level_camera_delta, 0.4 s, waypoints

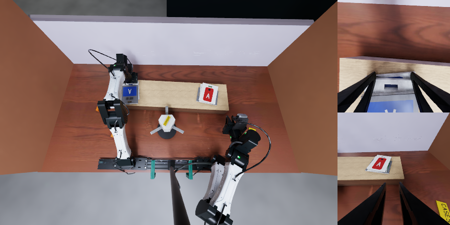R 349 690 219, 6 37 93, 100 -1 -6, 27. L -250 790 521, 0 93 36, 100 -1 2, 70. Camera 896, 1 94 34, 100 -1 0

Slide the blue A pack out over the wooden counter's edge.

R500500500500500500501 L496499481497499500501
